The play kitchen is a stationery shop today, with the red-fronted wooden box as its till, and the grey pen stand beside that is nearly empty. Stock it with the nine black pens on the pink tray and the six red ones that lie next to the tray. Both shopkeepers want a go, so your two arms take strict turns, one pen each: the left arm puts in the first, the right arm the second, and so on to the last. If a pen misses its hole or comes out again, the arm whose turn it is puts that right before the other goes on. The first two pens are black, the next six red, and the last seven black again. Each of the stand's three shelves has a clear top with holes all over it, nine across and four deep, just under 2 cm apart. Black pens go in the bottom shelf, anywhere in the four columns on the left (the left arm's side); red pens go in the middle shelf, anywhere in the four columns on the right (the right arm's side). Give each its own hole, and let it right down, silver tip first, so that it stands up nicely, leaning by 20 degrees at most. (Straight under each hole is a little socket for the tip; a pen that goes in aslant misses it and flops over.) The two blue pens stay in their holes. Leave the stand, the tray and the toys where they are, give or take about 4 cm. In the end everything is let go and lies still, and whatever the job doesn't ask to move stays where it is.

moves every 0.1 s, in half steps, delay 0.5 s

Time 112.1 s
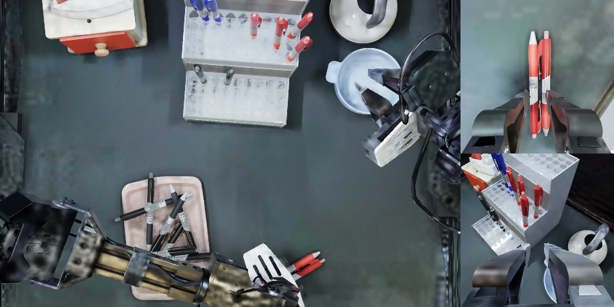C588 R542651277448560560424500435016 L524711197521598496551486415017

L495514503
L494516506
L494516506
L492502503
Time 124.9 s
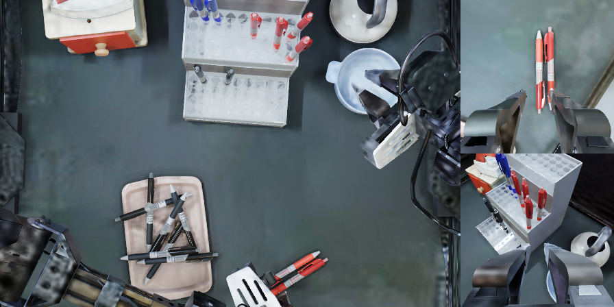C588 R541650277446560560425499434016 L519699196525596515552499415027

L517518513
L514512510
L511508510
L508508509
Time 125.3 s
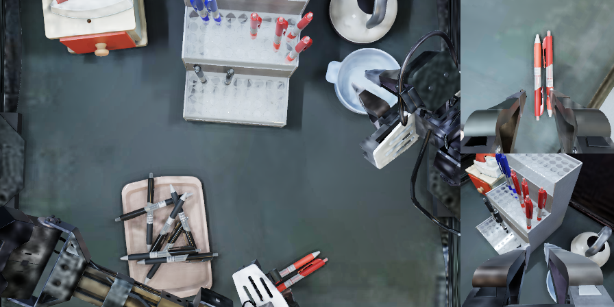C588 R541650277446560560425499434016 L521701197525596515552499415027

L510506508
L508508509
L507504507
L506500506
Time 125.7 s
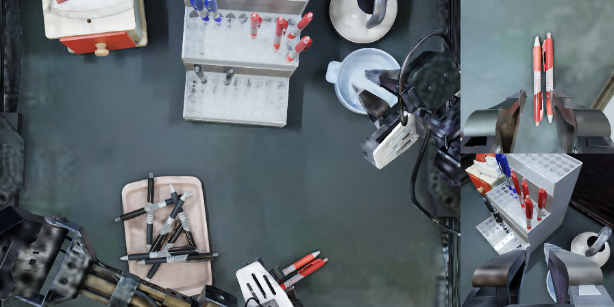C588 R541650277446560560425499434016 L522703197525596515552500415027

hold
hold
hold
hold
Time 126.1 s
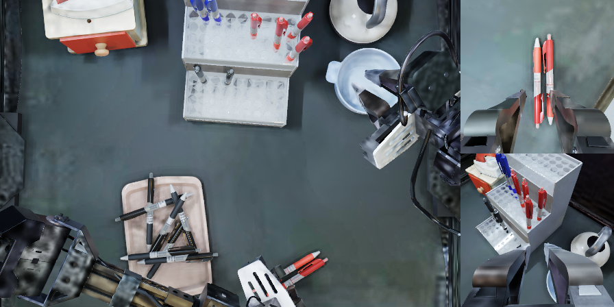C588 R541650277446560560425499434016 L523704198525596515552499415027

hold
L498516501500498504500
L499528503
L499530506
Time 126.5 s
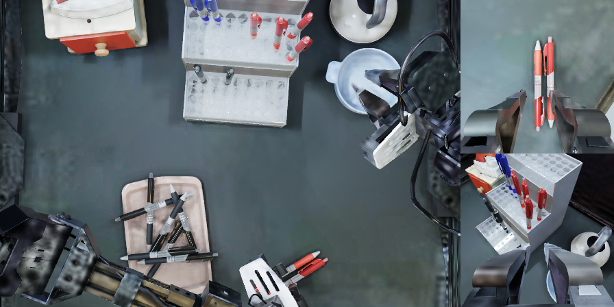C588 R541650277446560560425499434016 L524704198525596515553499415027

L503524508
L504522507
L503524508
L504520507
L503516505
L503516505
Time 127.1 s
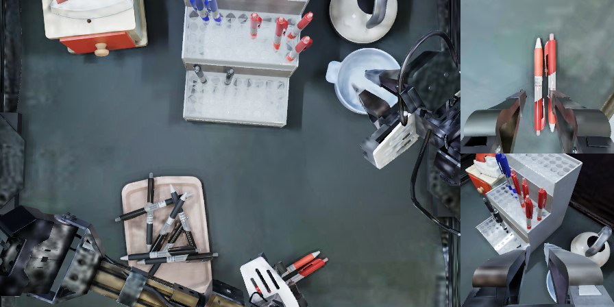C588 R541650277446560560425499434016 L524708199523596515553500415027

L502518503
L504512502
L505508504
L507506503501500497500
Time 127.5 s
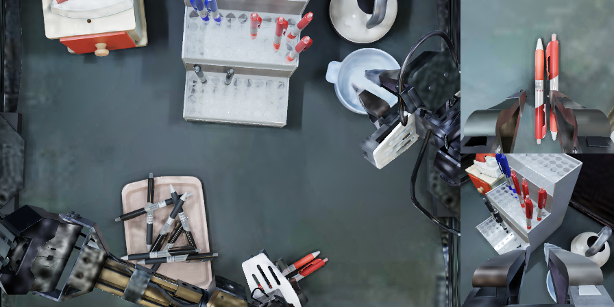C588 R541650277446560560425499434016 L524711199523596515553501415027

L504506502
L503504505
L498506504
L498506504
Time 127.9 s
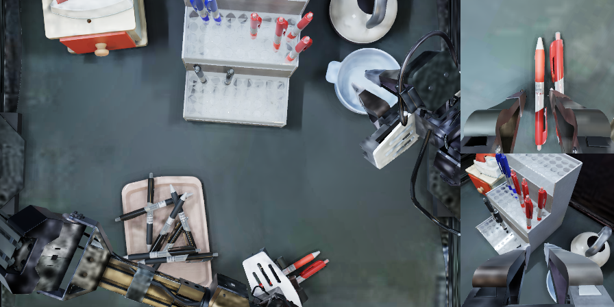C588 R541650277446560560425499434016 L525713199523596515553501415027

L499504506
L498504501
L497504502
L496502500
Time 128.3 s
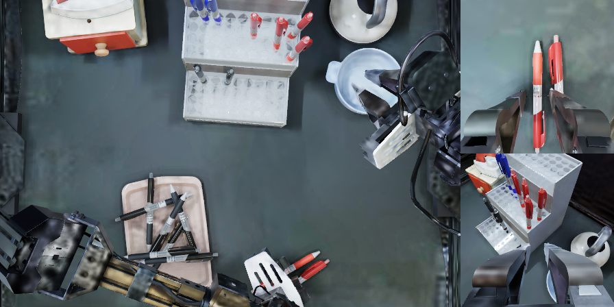C588 R541650277446560560425499434016 L526713199524596515553500415027

L497502502
L497502502
L497504502
L498502501500500500473
L497504499498500501473
L496504498498500501486
L496504498498498501492
L498500497498500501492
L498502497498500501492
L495492496
L496480498
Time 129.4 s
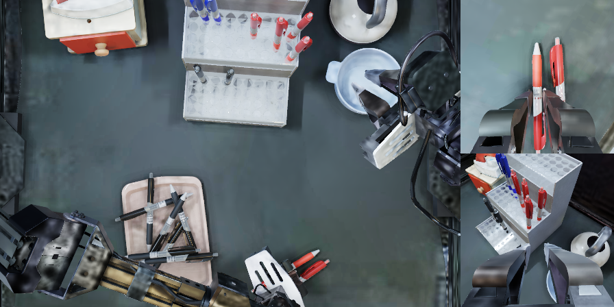C588 R541650277446560560425499434016 L526713200525596515553500415009

L496456498
L498434497
L506436494
L510444494496500493492
L512456493496500493492
L510460494497500492492
L513460494497500492492
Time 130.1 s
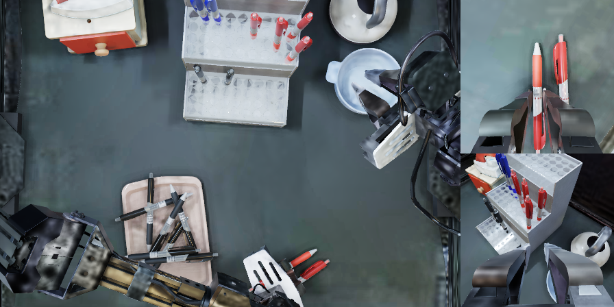C588 R541650277446560560425499434016 L524712201521596516553503415009

L512464493496500493492
L508470495497500495492
L505478497
L503488498
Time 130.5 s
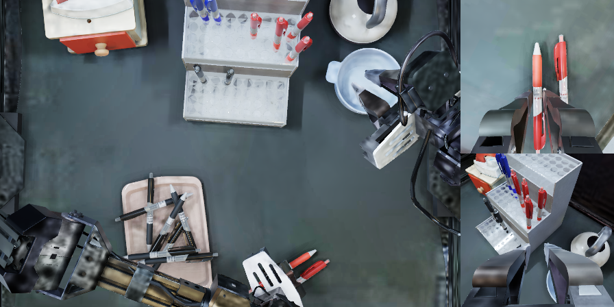C588 R541650277446560560425499434016 L524709201521596516553503415009

hold
hold
hold
hold
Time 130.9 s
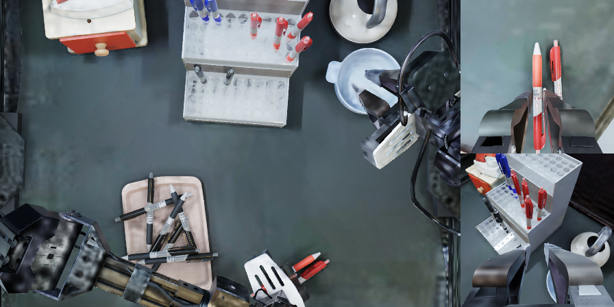C588 R541650277446560560425499434016 L525705200523596515553500415009

hold
L498504501
hold
R502506492497508499500 L498486501501490497492
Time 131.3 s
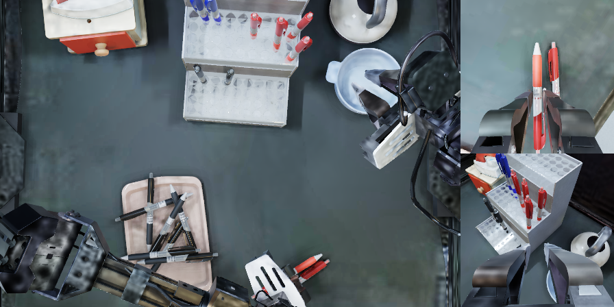C588 R541650277446560560425499434016 L526704200524596515553500415009

R504512483493512500500 L498472501502482496492
R503520467487520501500 L498452504502470492492
R503524460481526503500 L497444502501462487492
R505530452478532502500 L495438503500460486492
R509532447475534502500 L493436497500460486492
R509534443474534500500 L491440501502460485492
R509534443473534503500 L490442504501462483492
R509536440473536503500 L491444508501462483492
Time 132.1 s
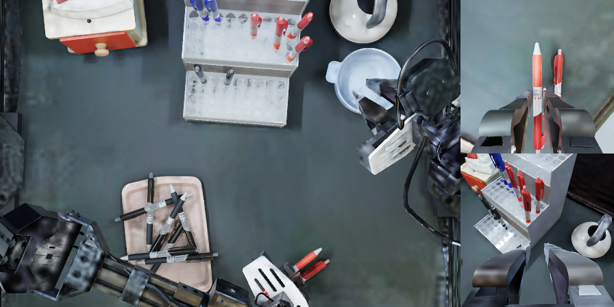C588 R542654273453564561418494444016 L526699203524595520568499426009

R511536439473536503500 L491444513500462481492
R511538439474536500500 L488448515502462480492
R511536439472536501500 L486450516502462480492
R511536439472536501500 L481460519501462483492
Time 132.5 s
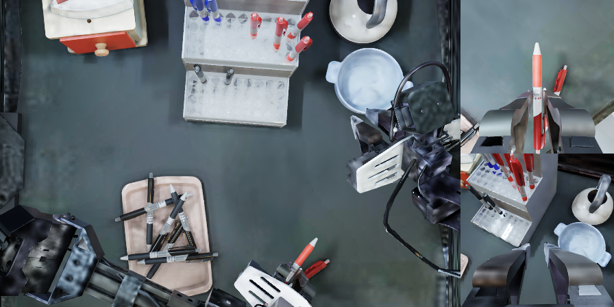C588 R544660263465573559408485465016 L524690205525593527584493447009

R512536436472534501500 L481464522501462483492
R512538436472534501500 L484464527502462480492
R512538436472534501500 L483466530502464480492
R509534435473536503500 L481466531501464478492
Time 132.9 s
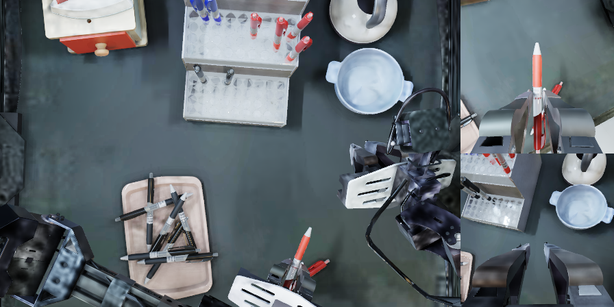C588 R546667253477582553403479490016 L524681209529590534594482470009

R512536436472536501500 L485468536500464477492
R511536434472534501500 L484472538501464476492
R512536436472534501500 L484472543501464476492
R512534436471536502500 L484474546501464476492
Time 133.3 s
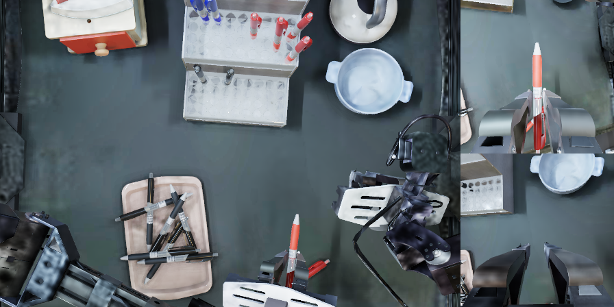C588 R548675242487589543404479516016 L521674215530587541595470494009

R512536436471536502500 L485474552500464474492
R516536438472536501500 L485478552500464474492
R518540439474534500500 L486480553499464472492
R518538446476532499500 L485482555499464472492
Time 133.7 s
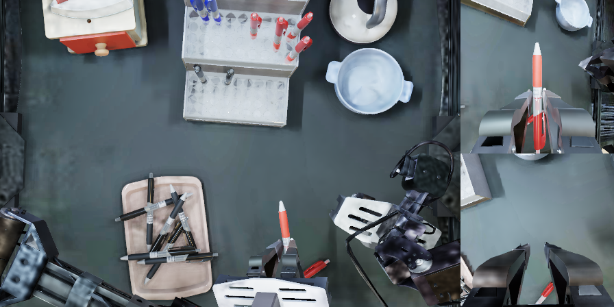C588 R549681233494595532409482538016 L518669220532583546590459513009

R519534451476530499500 L485482555501466471492
R518528461480526498500 L486484556501468471492
R516522469485520498500 L485486555500468469492
R514512482490512499500 L485488555500468469492
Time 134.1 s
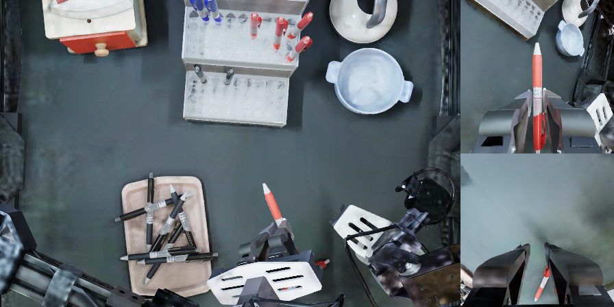C588 R550687222497599516421488560016 L516664227533579552577446533009

R512508493496504498500 L485490555498468471492
R511504498 L486488556500470469492
R511502498 L486490556499470468492
R510502501 L486494556499472468492
